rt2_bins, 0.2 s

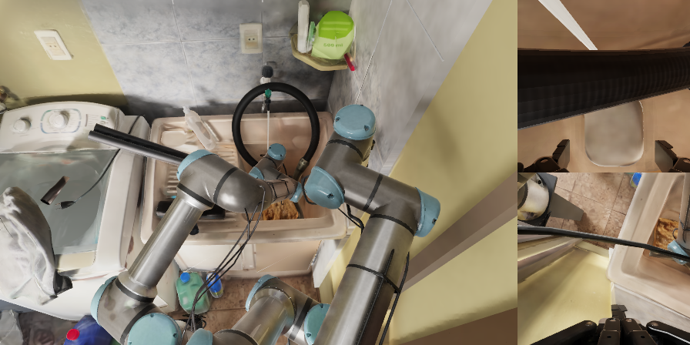R 309 -295 341, 7 -20 -98, 94 33 -1, 0. L 674 -110 -226, 0 13 -99, -26 -96 -13, 88. Camera -111 -31 1067, 57 -3 -82, -5 -100 0

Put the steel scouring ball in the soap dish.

0 128 128 128 128 128 128 255 127 128 131 128 128 128 0
